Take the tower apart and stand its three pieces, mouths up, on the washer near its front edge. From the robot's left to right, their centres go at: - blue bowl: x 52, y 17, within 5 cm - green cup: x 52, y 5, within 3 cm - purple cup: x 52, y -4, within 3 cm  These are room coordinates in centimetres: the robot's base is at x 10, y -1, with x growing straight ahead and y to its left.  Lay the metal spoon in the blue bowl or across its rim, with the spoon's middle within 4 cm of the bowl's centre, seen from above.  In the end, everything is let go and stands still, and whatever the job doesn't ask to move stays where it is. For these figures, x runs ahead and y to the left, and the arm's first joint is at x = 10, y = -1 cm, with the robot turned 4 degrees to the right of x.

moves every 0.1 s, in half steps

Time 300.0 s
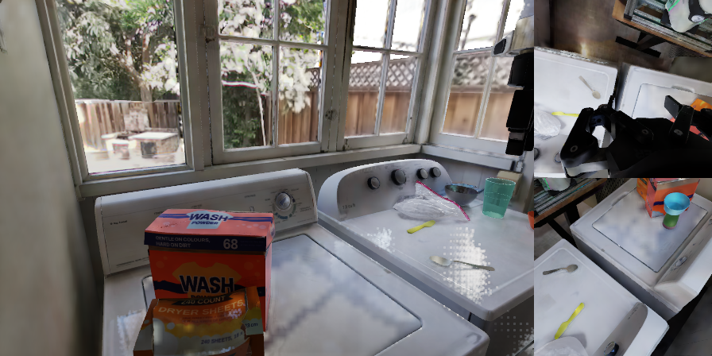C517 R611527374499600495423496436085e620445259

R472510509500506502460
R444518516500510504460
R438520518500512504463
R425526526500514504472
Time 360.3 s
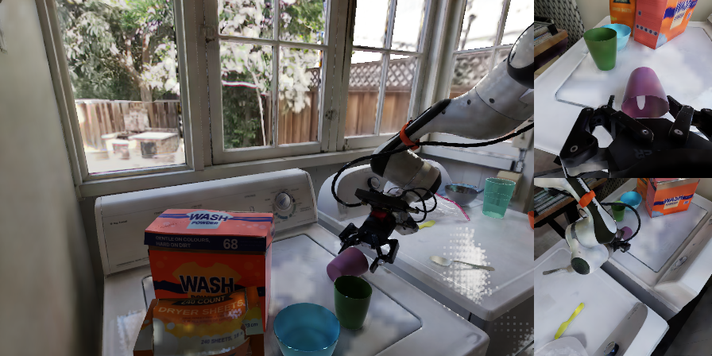C517 R555607409438554443434502575085e617490359

R470504513489500520500
R470496509492500514500
R472492505494500512500
R476492503494500510500
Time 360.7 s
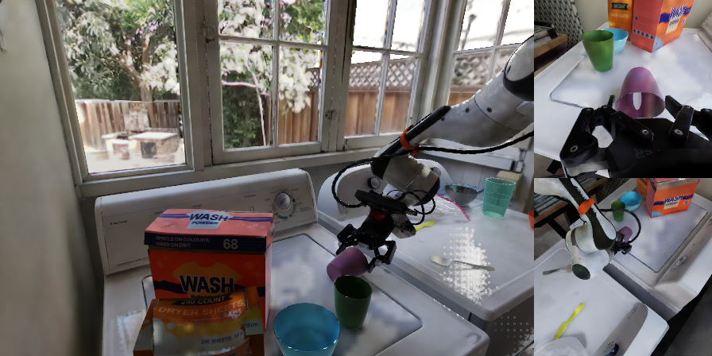C517 R553607410435550442434501575085e618494361

R482498503496500508500
R488504500498500506500
R494506500
R498506500
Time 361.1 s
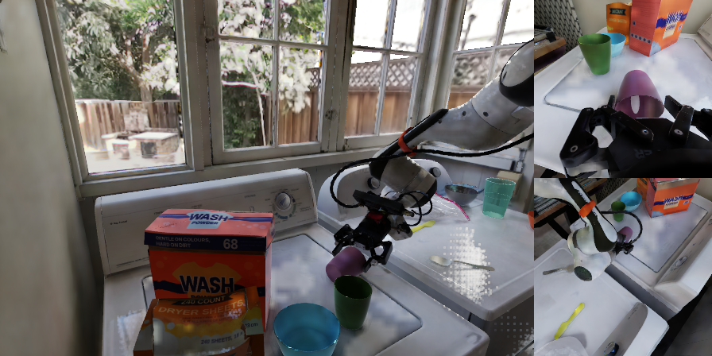C517 R551607410433546442434499575085e617496362

R502502500
hold
R504498498
R504498498
R504498498
R504498498
R504498498
R504498498
R502498498
R502498498
R502496498
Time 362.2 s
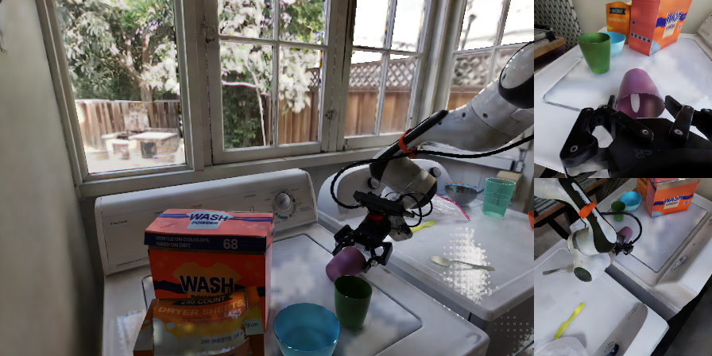C517 R551608411433546442434499575085e617497362

R500498498
R500498496
R500498496
R500500496
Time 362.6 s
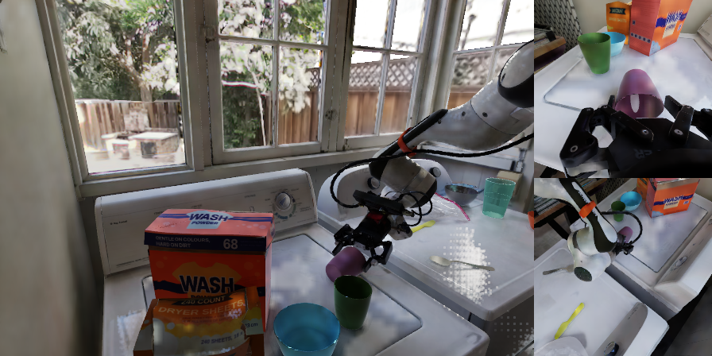C517 R551607411434547442434499575085e617496362

R500500496
R500500496
hold
R500500498500500500460
R500500500500500500460
R500500500500500500460
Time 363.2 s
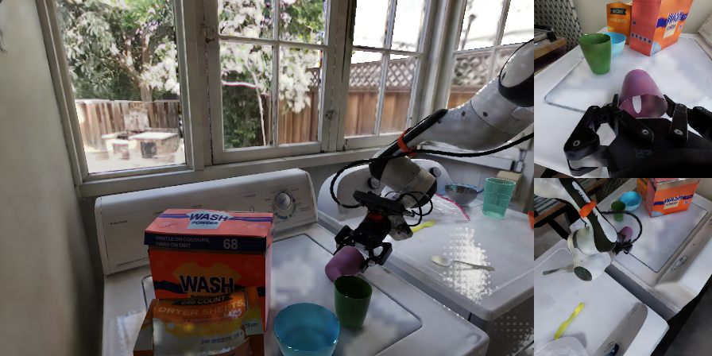C517 R551607410434547442434500575072e617496362

R500500500500500500460
R500500500500500500460
R500500500500500500460
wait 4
R504476496508500490490
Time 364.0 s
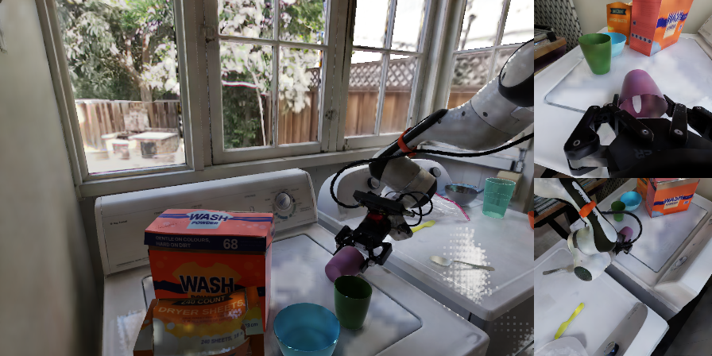C517 R551607410434547441434500575072e617495361

R506452492515500482490
R510434486527500471490
R513422480535498461490
R519432467539498455490
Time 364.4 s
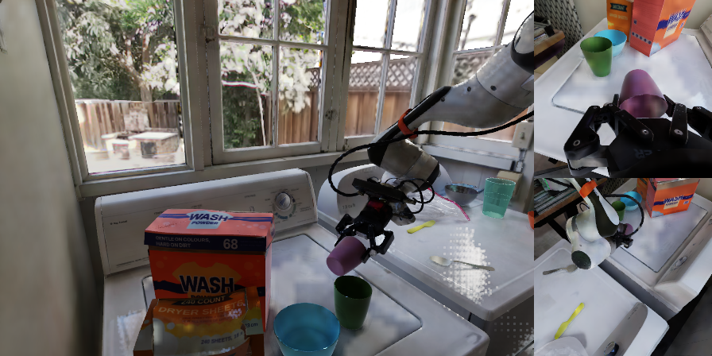C517 R552599410439559447433497574072e614482356

R525448455539498451490
R533470449539500449490
R537484447539500449490
R539492449541500449490
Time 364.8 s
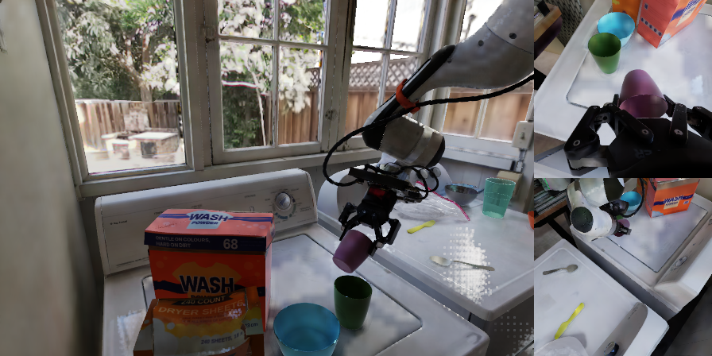C517 R554593405454579460432497573072e607463342

R537492451541500451490
R535490453541500451490
R533486457541500453490
R531486459541500453490
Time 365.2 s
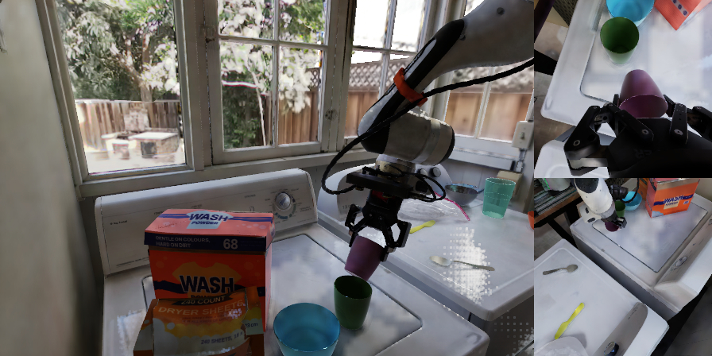C517 R559593398474594476431499572072e601452328

R527486461543500455490
R523488463543500455490
R519490463543500457490
R513492466543500459490
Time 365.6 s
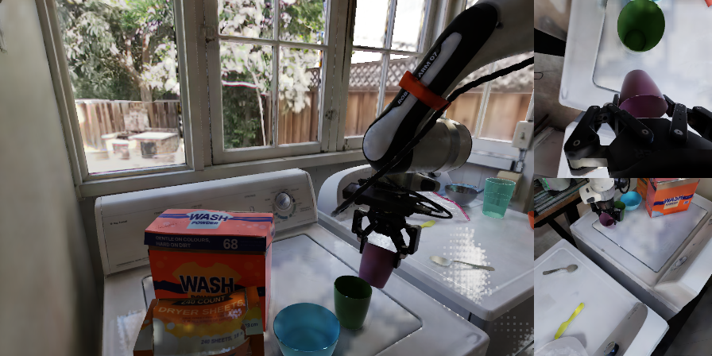C517 R564592391498600495430502572072e596446316

R509496466543500461490
R503500468543500463490
R497506468543498465490
R491514476537498473490
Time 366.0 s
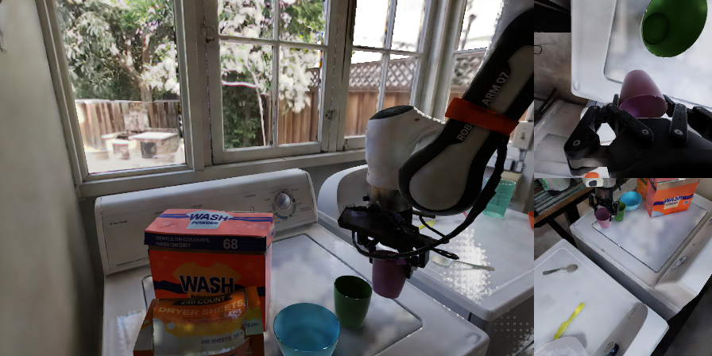C517 R568593385520597515430504571072e595443310

R486520484529498481490
R486522494524500487490
R486520504516500492490
R486522512510500494490
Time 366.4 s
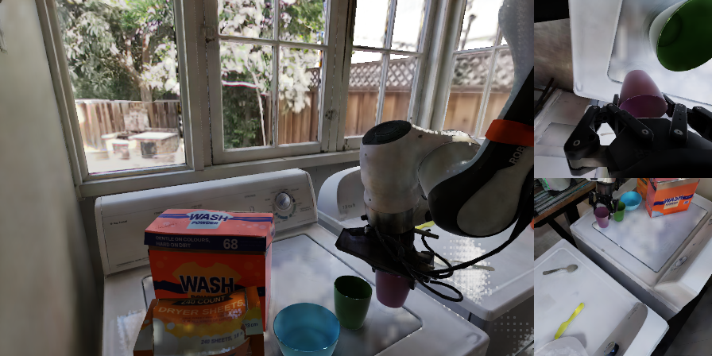C517 R568596381527593525430501572072e594443310

R484526516506500498490
R483528519
R481530521
R479532523
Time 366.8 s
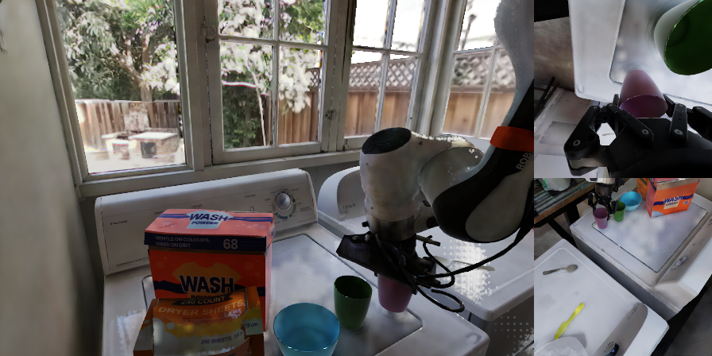C517 R570598380529592525431502572072e593444311

R475526525
R473522525
R473518525
R473514525
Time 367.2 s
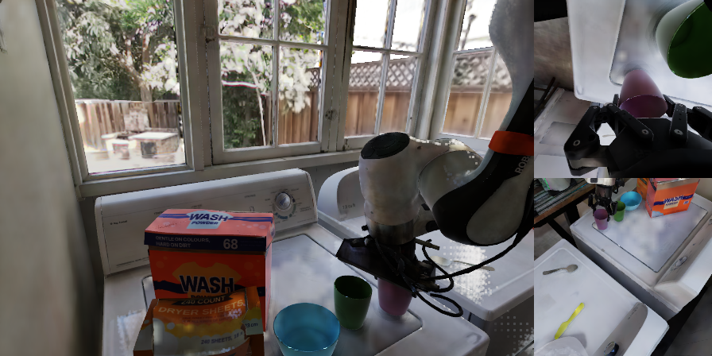C517 R570599380529592525431502572072e593445313

R473512525
R473512525
R477512521
R482512513
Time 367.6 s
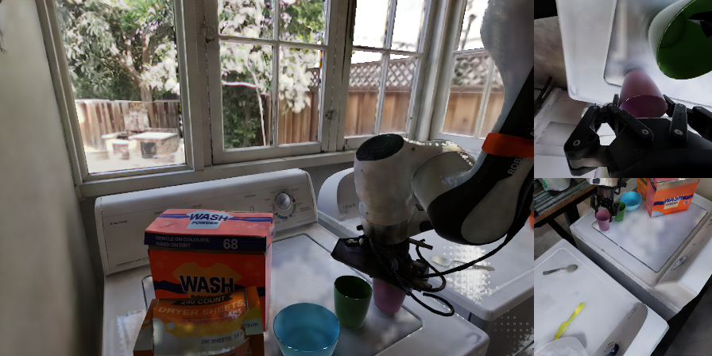C517 R567600382528592527430501572072e592446315

R490508506
R496504502
hold
R500498496
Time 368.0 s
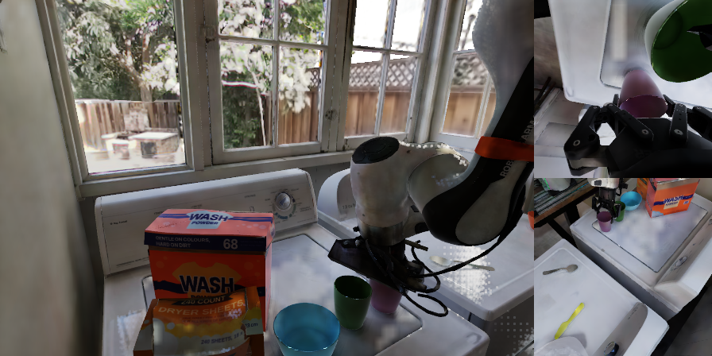C517 R566601383528592527430500572072e591447317

R500498496
R500498496
R502498496
R502498496
R502498496
R502498496
R502498496
R502498496500500500514
R502498496500500500513
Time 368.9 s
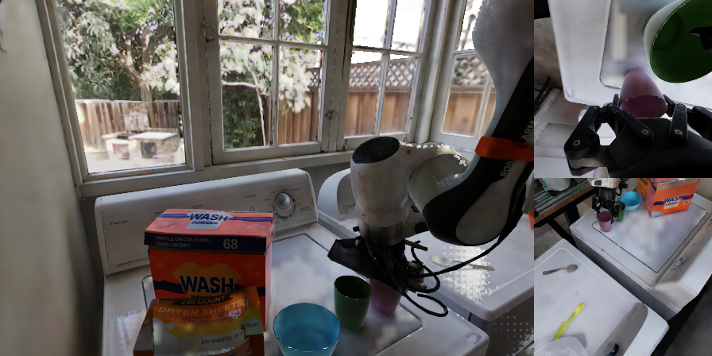C517 R566601383528592527430500571075e591447317

R502498496500500500513
R502498498500500500507
R502468500
R502440502
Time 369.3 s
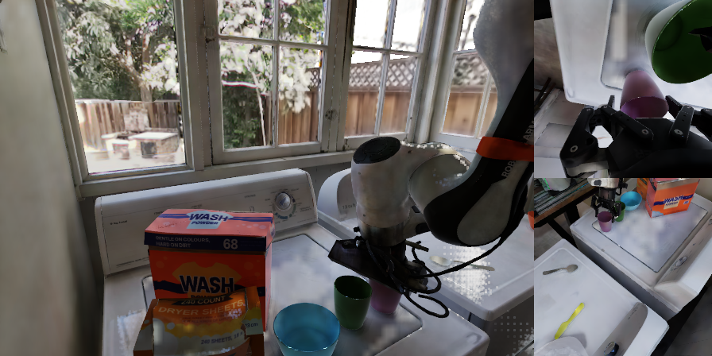C517 R566601383527592526430500572085e592446316

R502412502
R504392498
R524394503498484494500
R542406507494470494500
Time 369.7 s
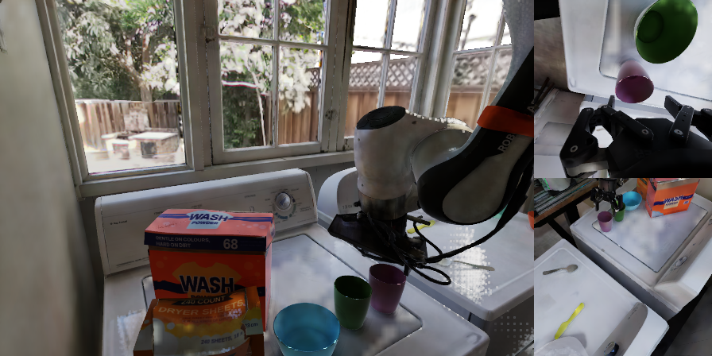C517 R565588385525593528428498570085e595442305

R560436512490458494500
R570464516488450494500
R569486522486446496500
R565496524486444498500
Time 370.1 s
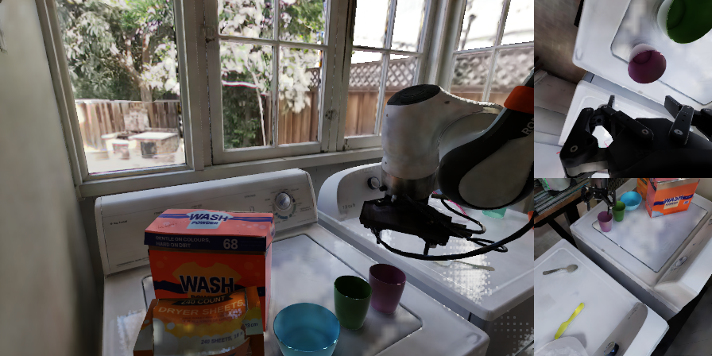C517 R574582388521593529414503551085e599440297

R561500526486444500500
R559500528486442500500
R557500528486442500500
R557500530486442500500
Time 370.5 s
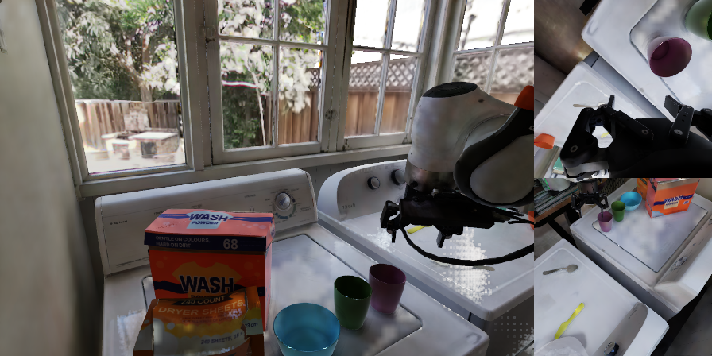C517 R583581392513595528404506526085e602440297

R557502532486442500500
R555504532486442500500
R553506533486440498500
R551510535486440498500
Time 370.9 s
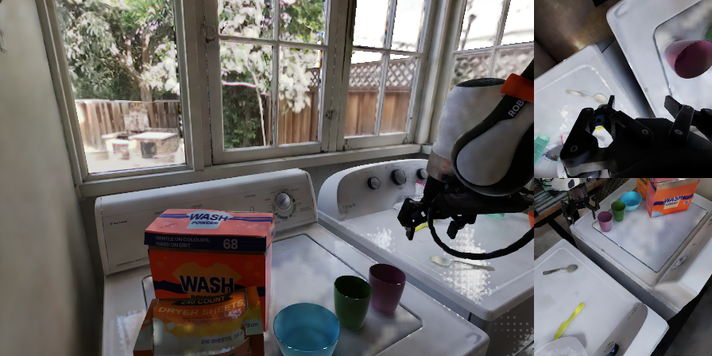C517 R593580395505597525400506498085e604440298

R549510539488440498500
R551510545488440498500
R553510545486440498500
R555512544484440496500
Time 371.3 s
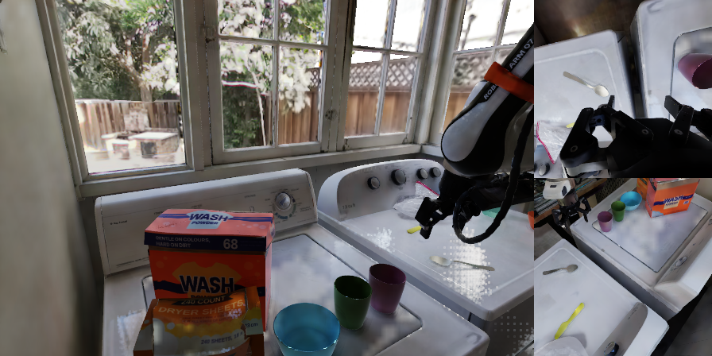C517 R601580400499598521405505471085e605441301

R553512545484440496500
R553514547484440496500
R553518547484440496500
R557520548484440496500
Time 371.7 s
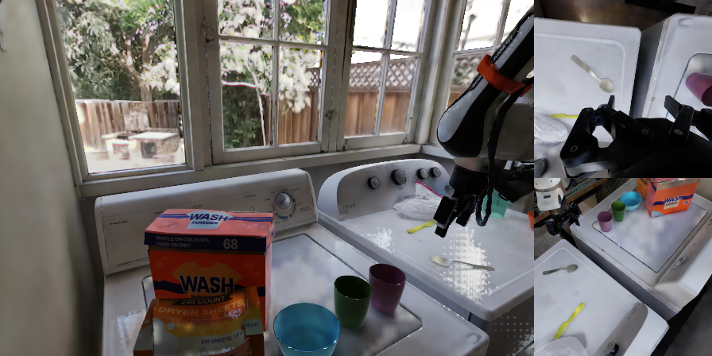C517 R610581404496599515417505445085e605442307

R561524550484440496500
R565528550484440496500
R568534552486440494500
R568538554486440494500
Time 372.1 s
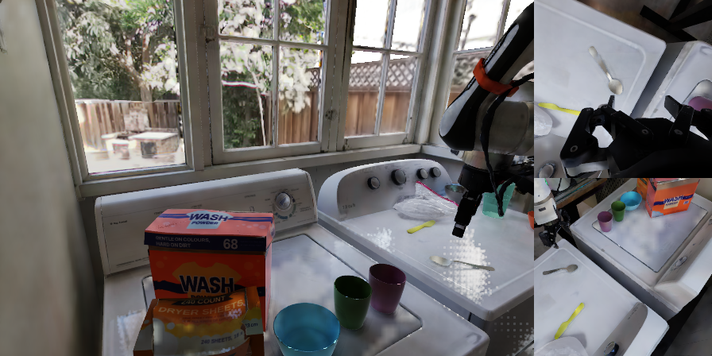C517 R621583409496600508435504424085e604445315

R562542552488442494500
R553540551490448496500
R543538547490456496500
R523530535492470500500
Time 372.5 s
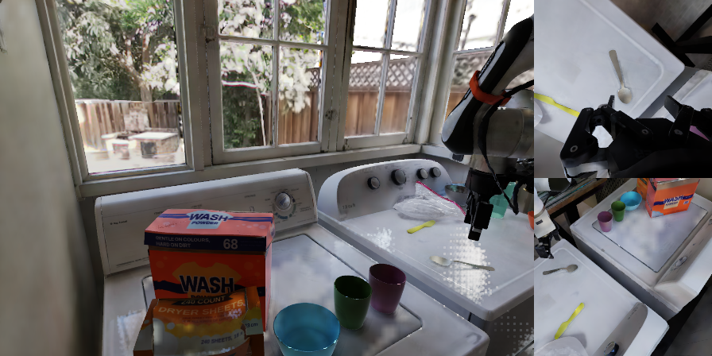C517 R630587414499600504454504411085e605449324

R515526532492474500500
R509522528494476502500
R509518528494476502500
R509518526494478502500
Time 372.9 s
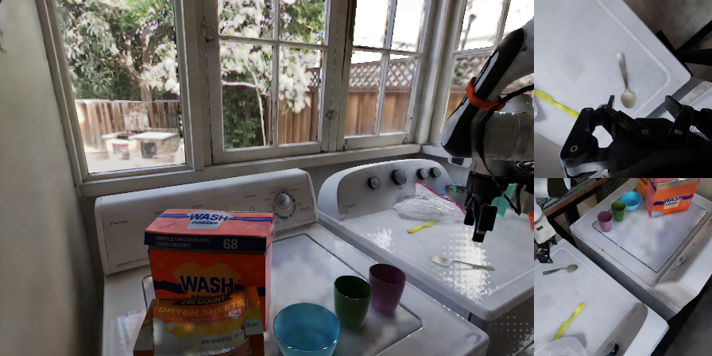C517 R634589416500600503463503407085e605451328

R509516524494480502500
R507516522494482502500
R507516522494482502500
R505516520494484502500
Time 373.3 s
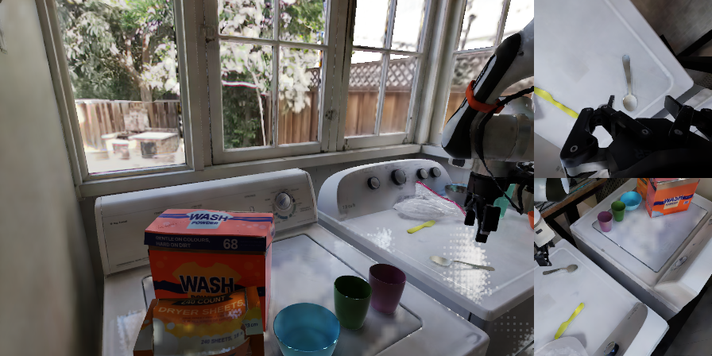C517 R636590418501600502469503405085e605452330

R501514518494486502500
R496512514494490502500
R494510512496492502500
R492508512496492504500
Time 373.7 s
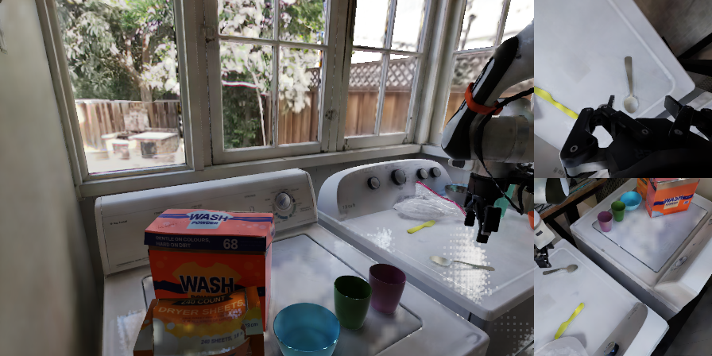C517 R637591418501600502471502404085e605453331

R492508510496492504500
R492506510496492504500
R492506510496494502500
R494506508
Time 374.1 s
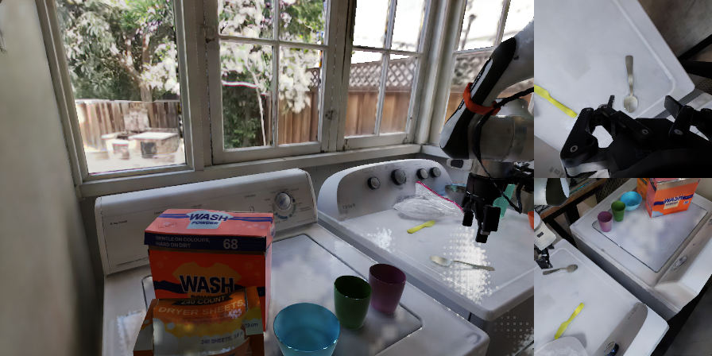C517 R637592419501600500474501403085e606454332

R496504506
R498502502
hold
hold
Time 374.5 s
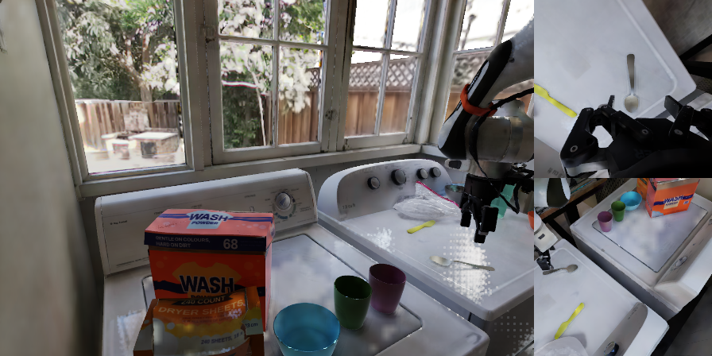C517 R636592420500600500475500403085e605455333

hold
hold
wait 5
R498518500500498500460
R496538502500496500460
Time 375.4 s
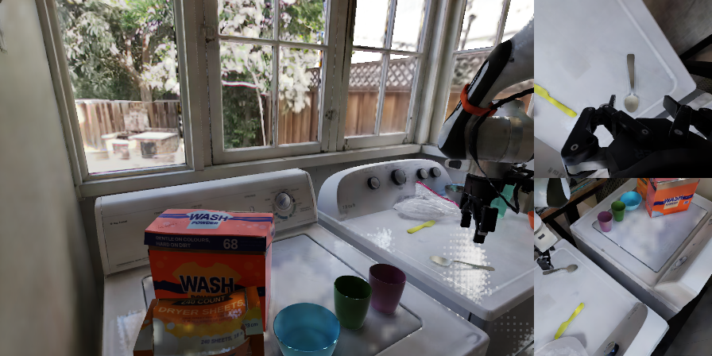C517 R636593420500600500475500403077e605455334

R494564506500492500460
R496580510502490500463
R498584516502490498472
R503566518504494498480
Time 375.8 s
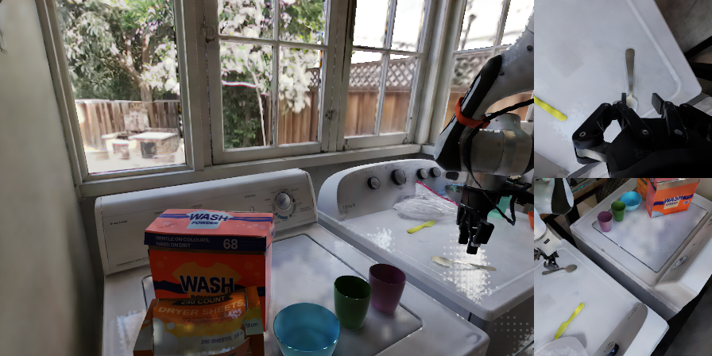C517 R635601419499600498479498402042e606458338

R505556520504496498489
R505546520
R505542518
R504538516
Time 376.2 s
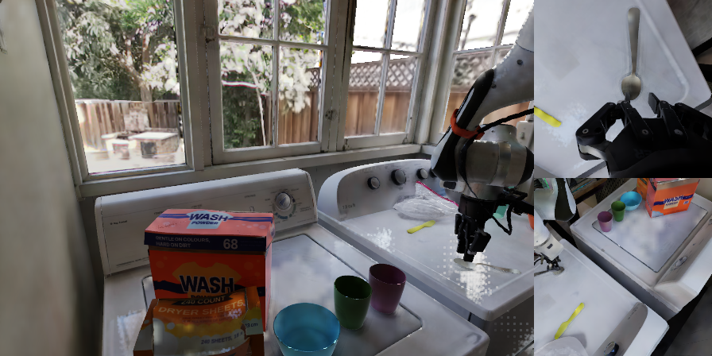C517 R635607419499600498479498402035e606462341

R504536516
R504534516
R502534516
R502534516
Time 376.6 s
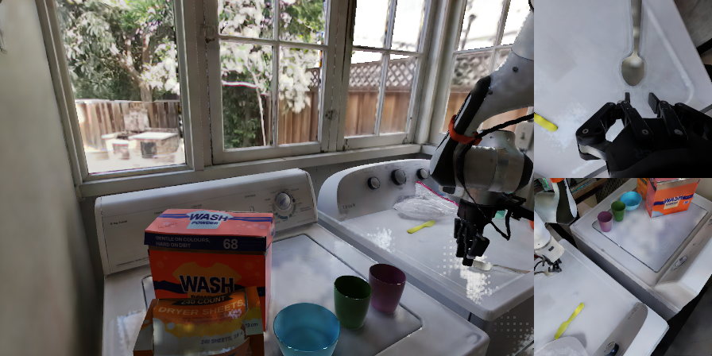C517 R635610419499600498479498402035e606463343

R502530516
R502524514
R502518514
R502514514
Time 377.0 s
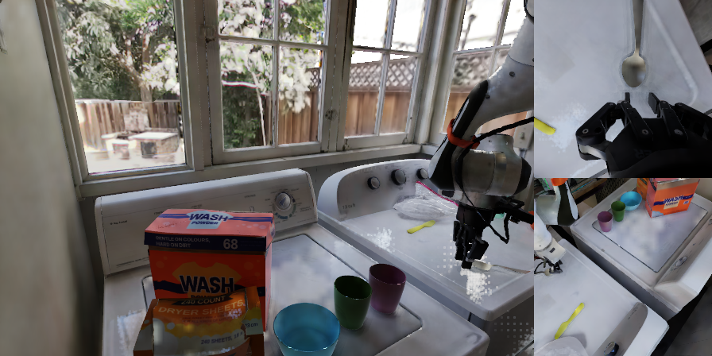C517 R635612420499600498480498402035e606465344

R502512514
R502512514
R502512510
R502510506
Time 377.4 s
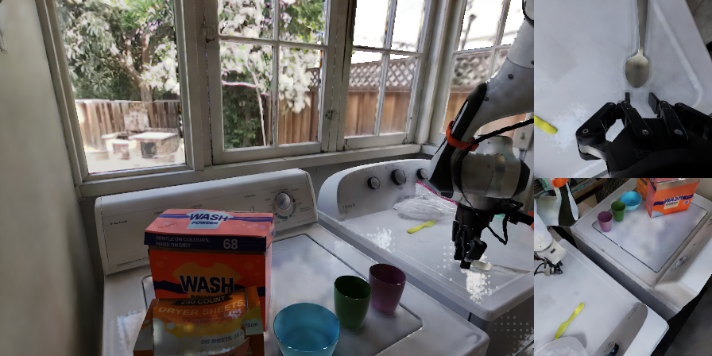C517 R635613421499600500480500402035e607465345

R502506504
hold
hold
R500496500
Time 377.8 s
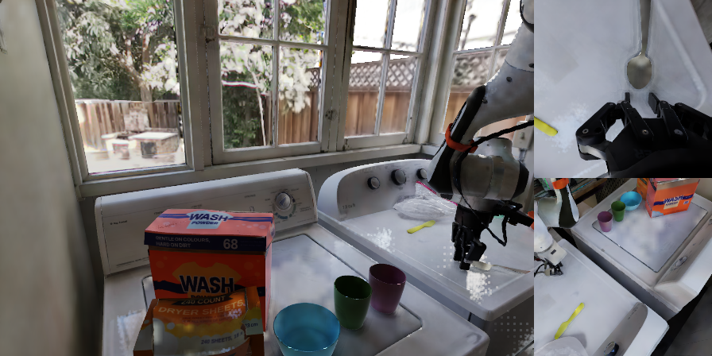C517 R635614422500600500480500402035e607466345

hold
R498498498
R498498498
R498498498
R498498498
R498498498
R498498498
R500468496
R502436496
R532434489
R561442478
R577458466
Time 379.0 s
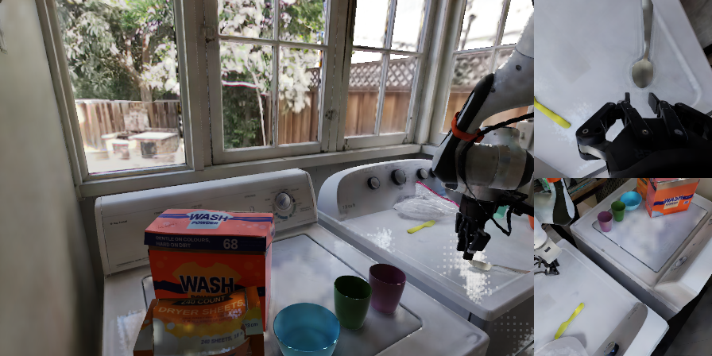C517 R639607423499600503479503402035e608463343

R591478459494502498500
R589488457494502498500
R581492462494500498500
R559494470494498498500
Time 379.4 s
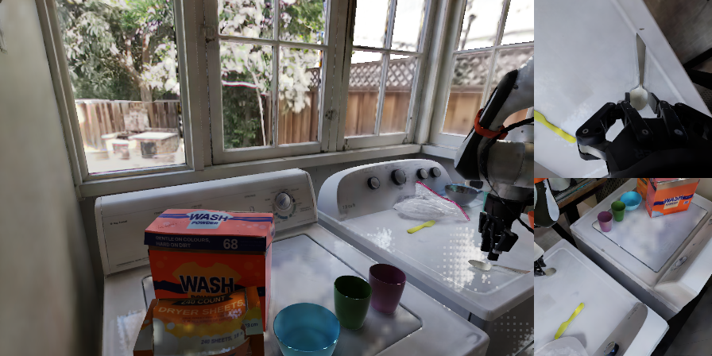C517 R653605420500600503478503403035e613462341

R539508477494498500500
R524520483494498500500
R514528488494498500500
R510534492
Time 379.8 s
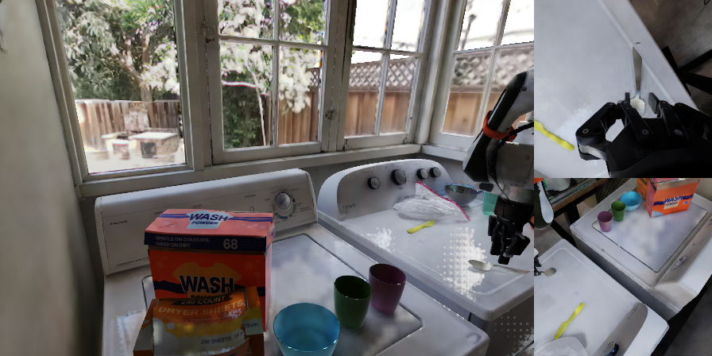C517 R657607417500600502478501402035e615463342

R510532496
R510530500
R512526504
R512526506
